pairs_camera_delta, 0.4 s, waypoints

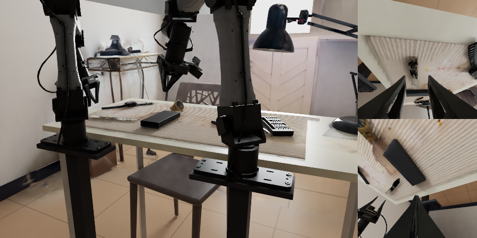R -39 -99 891, -26 89 37, 44 45 -78, 0. L -319 -65 1034, 31 93 20, 30 -29 91, 45. Camera 279, 0 -96 -27

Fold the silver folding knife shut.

R: position x=+0 y=+0 z=+0 rotation rx=-0.1 ry=+0.0 rz=+0.0 | L: position x=+5 y=+16 z=-6 rotation rx=-3.1 ry=-0.6 rz=-1.8 grip=-1
